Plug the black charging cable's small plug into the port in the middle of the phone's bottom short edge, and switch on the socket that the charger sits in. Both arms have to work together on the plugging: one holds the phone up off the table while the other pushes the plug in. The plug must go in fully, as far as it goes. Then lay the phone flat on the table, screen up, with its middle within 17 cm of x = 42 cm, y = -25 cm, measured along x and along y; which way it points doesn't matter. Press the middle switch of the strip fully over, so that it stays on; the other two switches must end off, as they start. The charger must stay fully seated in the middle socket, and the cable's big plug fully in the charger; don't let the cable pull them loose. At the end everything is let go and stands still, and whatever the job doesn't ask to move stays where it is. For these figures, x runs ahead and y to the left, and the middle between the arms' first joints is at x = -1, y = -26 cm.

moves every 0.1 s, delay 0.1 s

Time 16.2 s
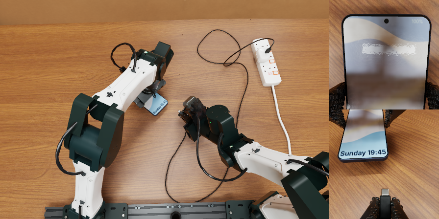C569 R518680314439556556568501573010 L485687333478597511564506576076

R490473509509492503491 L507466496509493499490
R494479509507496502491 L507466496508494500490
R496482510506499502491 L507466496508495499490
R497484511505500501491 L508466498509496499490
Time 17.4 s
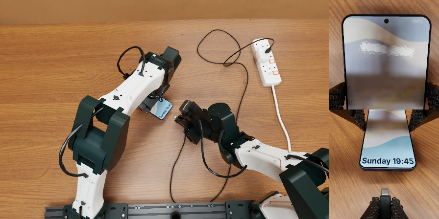C569 R515681310430556544556504583010 L488686328476597507556508582076

R500483515507503501491 L504467503509499499490
R500483515506503501491 L504467503509499499490
R500483514506503501491 L504467503509499499490
R500483515506503501491 L504467503509499499490
R501483515507504501491 L504467503509499499490
R501483515507504501491 L504469504508500499490
R501483515506504501491 L502477504506500499490
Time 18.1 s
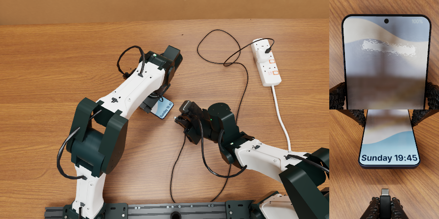C569 R515682309430556544555505583010 L489682328476597510556505583076

R501483515506504501491 L501488503504500499490
R501483515507504501491 L500495501
R501483515507504501491 L500496501
R501483515506504501491 L499496500
R501483515506504501491 L499496500
R501483515507504501491 L499496500
R501483515507504501491 L499496500
R501483515506504501491 L499496500
R501483515506504501491 L499496500
R501483515507504501491 L499496500
R501483515507504501491 L499496500
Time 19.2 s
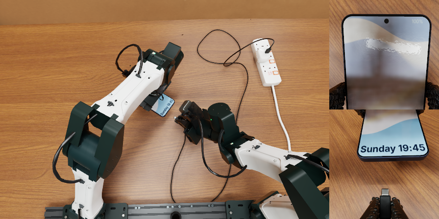C569 R515682309430556544555505583010 L489679329477596513556502583076

R501483515506504501491 L499498499
R501483515506504501491
R501483515507504501491 L499501499
R501483515507504501491 L499502499
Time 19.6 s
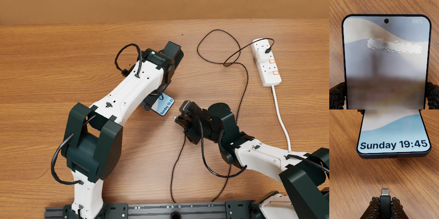C569 R515682309430556544555505583010 L489677329477596515556501583076

R501483515506503501491 L500502498
R500483514506503501491 L501502498
R500483515507503501491 L502502497
R500483514507503501491 L503502497
R500483514506503501491 L503502497
R500483514506503501491 L502502498
R500483514506503501491 L501502499
R500483514506503501491
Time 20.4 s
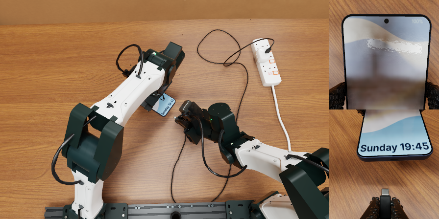C569 R515681310430556544555505583010 L490677329477596515556500583076

R500483514507503501491
R500483514507503501491
R500483514506503501491
R499483514506503501491
R499483514506503501491
R499483513506503501491
R499484513506503501491
R499484513506503501491
R499484513506503501491
R499484513506503501491
R499484513506503501491
R499485511505503501491
R500490508504502501491
R500495504
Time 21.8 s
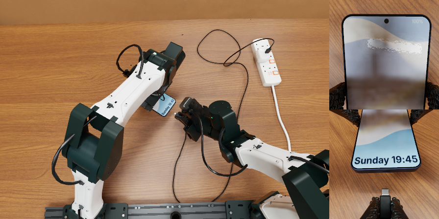C569 R515679312430554547557502582010 L490677329477596515556500583076

R500498502
R500498502
R500498502
R500498501
R500498501
R500498501
R500498501
R498496502
R497494502501500502491 L500501499499501501490
R496492502502499504491
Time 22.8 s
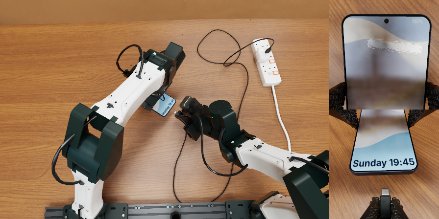C569 R515678313431553548557501582010 L490677329477596515556500583076

R494490502502499504491 L501501500
R496494500500499503491 L502501499
R497496499499499503491 L503501499500502500490
R497497499499499503491 L505501499
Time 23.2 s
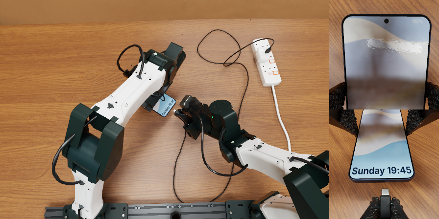C569 R514676314430551550557499582010 L491677329477596515556501583076

R497497499 L504501498
R497498498 L504501497
R497498498 L504501497499502500490
R497498498 L503501498
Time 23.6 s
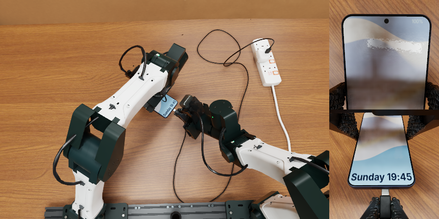C569 R514676314429550550558499582010 L492677328477596515558501582076

R497498498 L502501499
R497498498 L502501499
R497498498 L502501499
R497499498 L502501499
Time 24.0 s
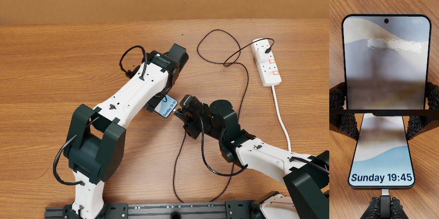C569 R514676314429550550558500582010 L492677328477596516558501582076

R498499499 L503501499
R498499499 L502501499
L503501499
L503501499
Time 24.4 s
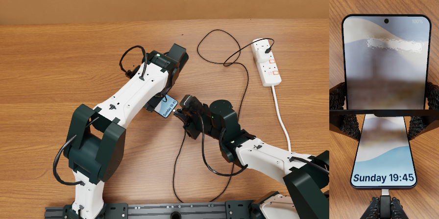C569 R514675313429550549557501582010 L492677328477596516558501582076

L502501499
L503501499
L503501499
L503501499
L503501499
L503501499
L503501499
L503501499
L503501499
L503501499
L503501499
L503501499
L502501499
L502501499
L502501499
L502501499
L502501499
L502501499
R501501500 L502501499
L502501499
R500501499499500499491 L502501499
R500502499 L502501499
L502501499
L502500499
hold
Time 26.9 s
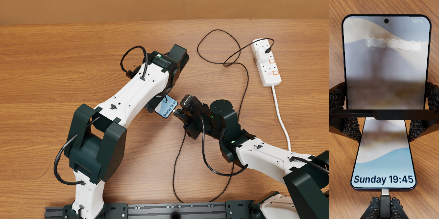C569 R514675313428550549557502582010 L492678328476596516558501581076

hold
hold
hold
R500500500
R500501499499499500491 L501499500
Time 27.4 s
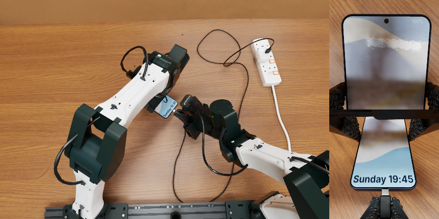C569 R514676313428550549557502582010 L492678328476596516558501581076

hold
R500501498 L500499500
R499502497
R499502497
